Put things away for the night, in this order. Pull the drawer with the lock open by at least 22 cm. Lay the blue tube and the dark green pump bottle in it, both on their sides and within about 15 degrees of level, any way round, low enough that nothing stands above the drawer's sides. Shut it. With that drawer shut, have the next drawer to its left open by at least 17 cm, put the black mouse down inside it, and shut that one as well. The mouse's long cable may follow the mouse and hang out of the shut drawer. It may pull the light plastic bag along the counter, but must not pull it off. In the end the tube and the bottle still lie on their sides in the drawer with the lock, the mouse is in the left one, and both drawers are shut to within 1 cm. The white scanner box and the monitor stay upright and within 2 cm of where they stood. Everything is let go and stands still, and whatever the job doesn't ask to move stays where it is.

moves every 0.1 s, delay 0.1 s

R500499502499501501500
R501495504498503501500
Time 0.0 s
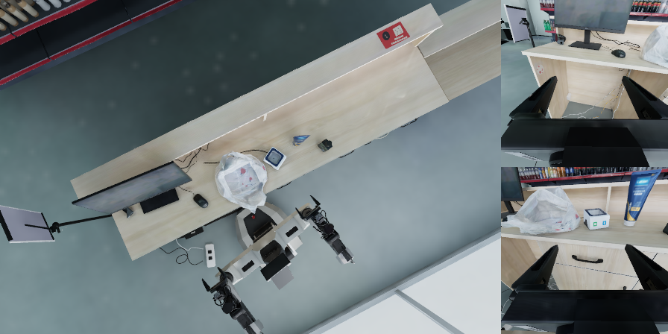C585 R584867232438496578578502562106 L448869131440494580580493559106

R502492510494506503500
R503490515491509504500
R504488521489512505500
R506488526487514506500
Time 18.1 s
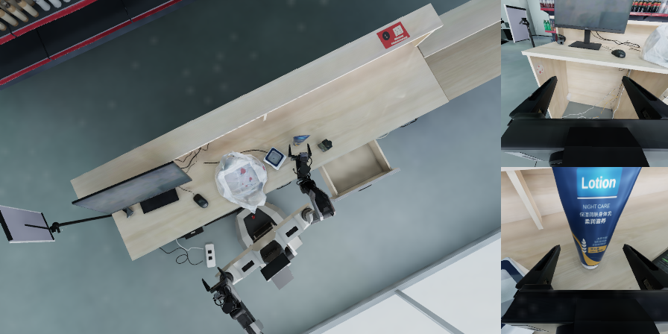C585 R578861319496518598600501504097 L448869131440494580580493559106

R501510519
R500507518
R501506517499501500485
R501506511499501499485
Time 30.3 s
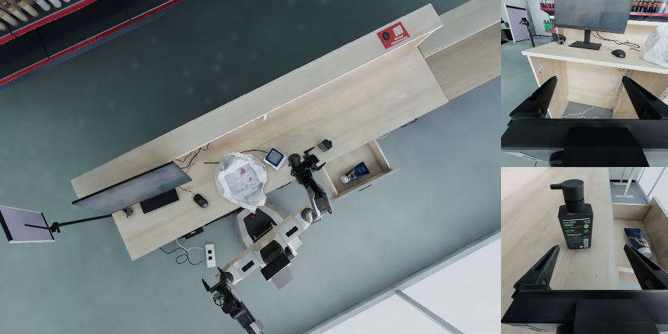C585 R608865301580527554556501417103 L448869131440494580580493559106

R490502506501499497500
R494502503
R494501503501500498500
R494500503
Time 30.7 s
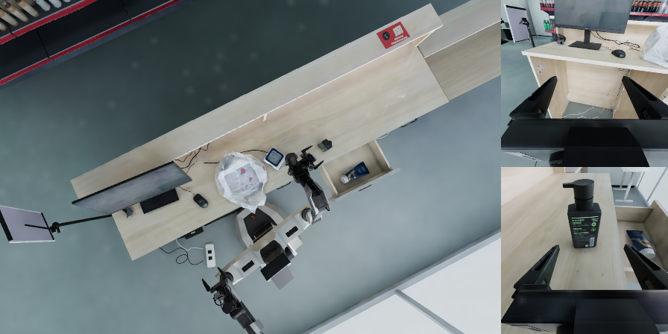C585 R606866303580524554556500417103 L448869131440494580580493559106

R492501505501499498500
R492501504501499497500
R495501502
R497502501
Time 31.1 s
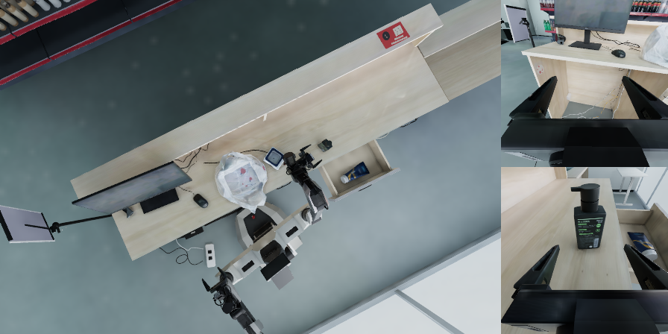C585 R603865304581521555557500418103 L448869131440494580580493559106

hold
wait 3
R504501503
R509502506500499500500
R521506512500498501493
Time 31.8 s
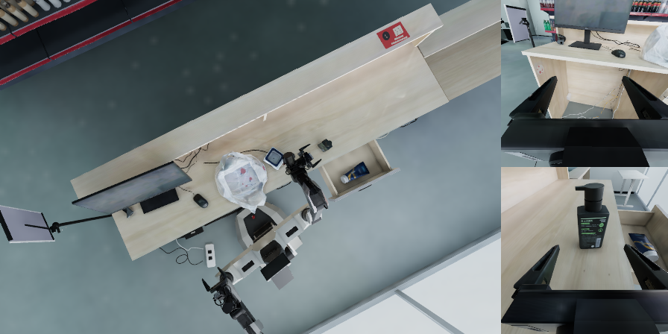C585 R604866306580521557558499419103 L448869131440494580580493559106

R531507516501497501493
R526505510502499501495
R525506510501500501493
R525507516500498501493
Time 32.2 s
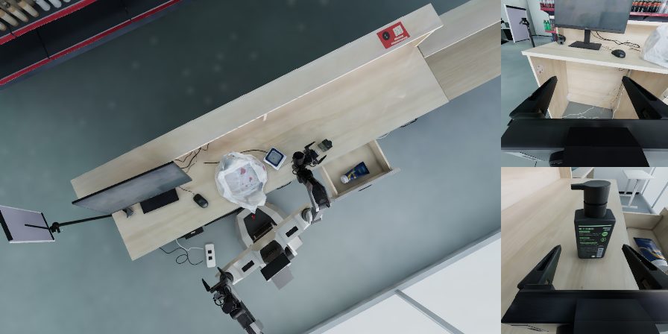C585 R612868311577521561562500422094 L448869131440494580580493559106

R528507515
R524508512
R515506508500501500486
R509504505500500500486
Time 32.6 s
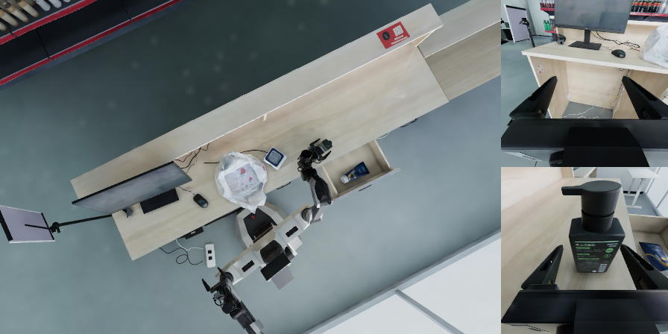C585 R620870316576521561562501422085 L448869131440494580580493559106

R505502503499500500460
R503501501499501500460
R502501500500500500460
R502502500499500500460
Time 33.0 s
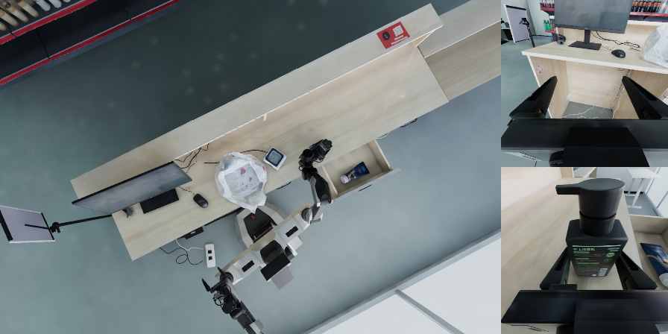C585 R621870317576521561562501422061 L448869131440494580580493559106

R502502500499500500460
R502501500500500500460
R503495499
R503490499
R503477497
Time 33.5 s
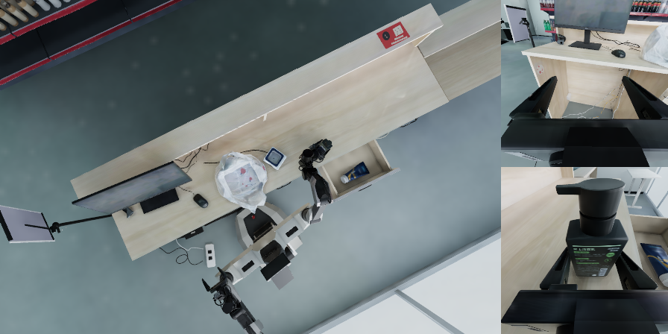C585 R621870317576522561563500422061 L448869131440494580580493559106

R504465495
R504463496503501500490
R504468496504501501490
R503483497
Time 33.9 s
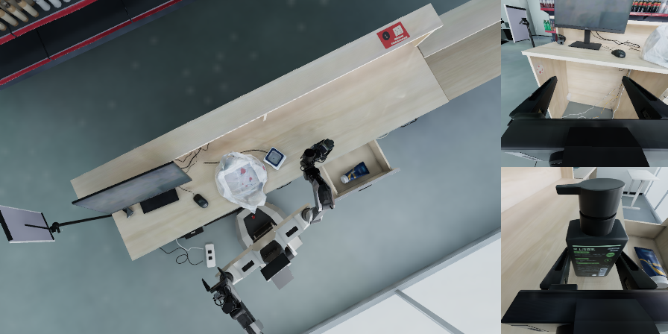C585 R622861315576523561563497422061 L448869131440494580580493559106

R502490499
R502493500
R502494500
R502494500
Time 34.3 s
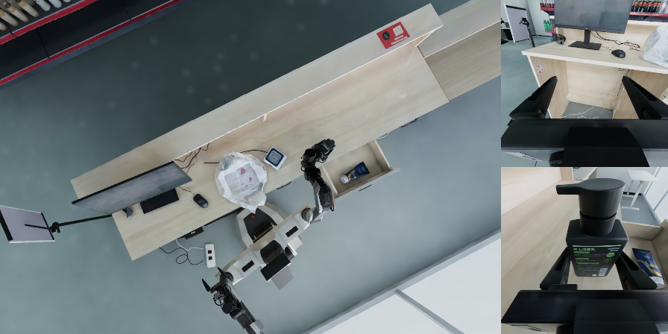C585 R622860315576523561563497422061 L448869131440494580580493559106

R502494500
R502494500
R502494500
R502494500
R501496499
R500497500
R500499500
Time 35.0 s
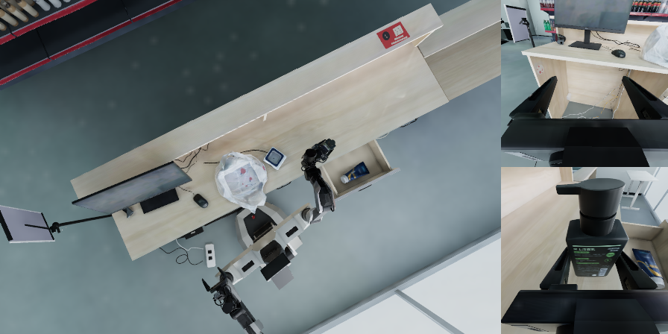C585 R622859315576522561563498422061 L448869131440494580580493559106

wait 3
R502500498500500502490
R503500496499500503490
R507500491495501507490
R510500488493502511490
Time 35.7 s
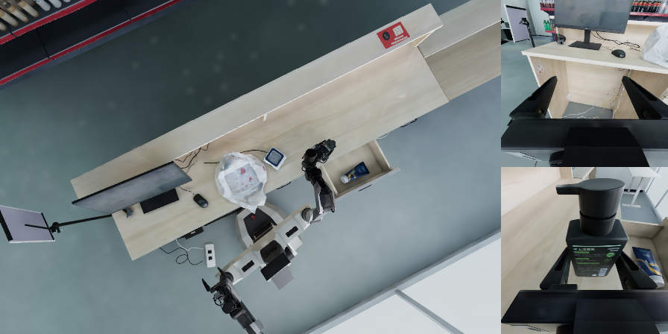C585 R623861314575529560563499422061 L448869131440494580580493559106

R515498484491503513490
R516498482490503515490
R517498481489503516490
R518498481489504516490
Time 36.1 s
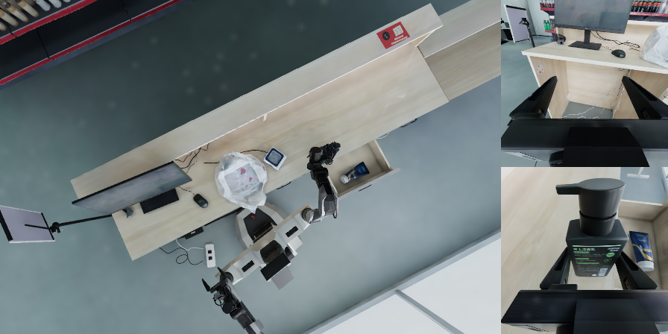C585 R628862307567553552561501420061 L448869131440494580580493559106

R518500481489504516490
R518503481489504516490
R518508481489504516490
R519512481489504515490
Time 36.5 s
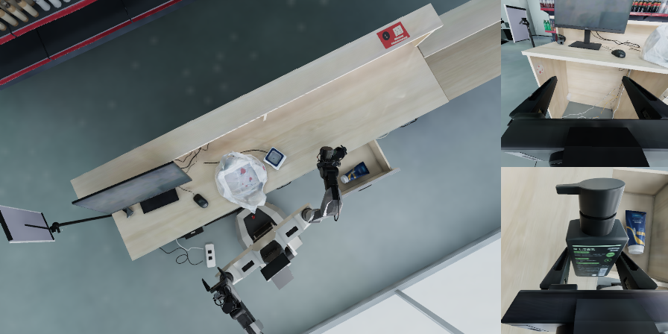C585 R633863299554574540557503418061 L448869131440494580580493559106

R518517481488504516490
R518519480487503516490
R518519481487503516490
R518520480487504516490
